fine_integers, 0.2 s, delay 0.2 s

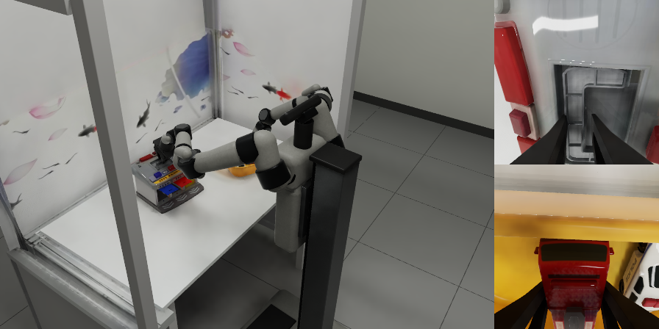R 500 -316 37, 21 -8 -98, 35 94 0, 42. L 673 74 157, 41 -2 -91, -91 5 -41, 21. Base. Camera -674 1101 1264, 54 -63 -56, -76 -65 0
49960,-31582,3738,5202,28758,-624,4186,67275,7381,15749,-19386,20403,-4392,2080,0,0,0

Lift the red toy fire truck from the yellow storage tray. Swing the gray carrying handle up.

49220,-30379,6128,5065,29096,-487,2666,67280,7342,15731,-19390,20391,-4386,2200,-10,-1,-3
